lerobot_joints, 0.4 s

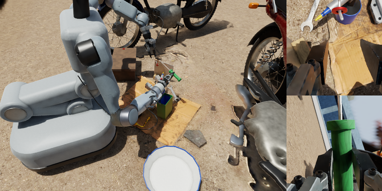R joints -50 70 -23 72 -52 -5 34, 558 31 296, 87 48 13, -1 -23 97, 22. L joints -35 -26 96 -85 -49 9 47, 488 272 324, 14 -50 -86, -97 -26 0, 37. Camera -20 -871 1109, 24 66 -71, 94 -35 0
{"right_j1.pos": -49.9, "right_j2.pos": 70.0, "right_j3.pos": -23.2, "right_j4.pos": 71.6, "right_j5.pos": -52.1, "right_j6.pos": -5.0, "right_j7.pos": 34.4, "right_grip.pos": 22, "left_j1.pos": -34.5, "left_j2.pos": -25.6, "left_j3.pos": 96.0, "left_j4.pos": -85.4, "left_j5.pos": -49.4, "left_j6.pos": 9.3, "left_j7.pos": 46.8, "left_grip.pos": 37}

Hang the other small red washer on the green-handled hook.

{"right_j1.pos": -49.9, "right_j2.pos": 70.0, "right_j3.pos": -23.2, "right_j4.pos": 71.6, "right_j5.pos": -52.1, "right_j6.pos": -5.0, "right_j7.pos": 34.4, "right_grip.pos": 1, "left_j1.pos": -34.2, "left_j2.pos": -21.2, "left_j3.pos": 94.8, "left_j4.pos": -84.1, "left_j5.pos": -42.0, "left_j6.pos": 9.3, "left_j7.pos": 51.7, "left_grip.pos": 37}
